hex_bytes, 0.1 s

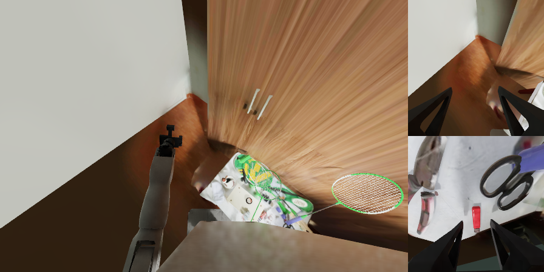R 575 1178 -193, 7 100 -4, 93 -5 37, 55. L -225 738 424, -8 64 76, 99 15 -2, 89. Base. Camera 1208, -2 86 50, 100 3 0

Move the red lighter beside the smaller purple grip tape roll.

7E08148217F97FA80082380080080080080080002A800800800
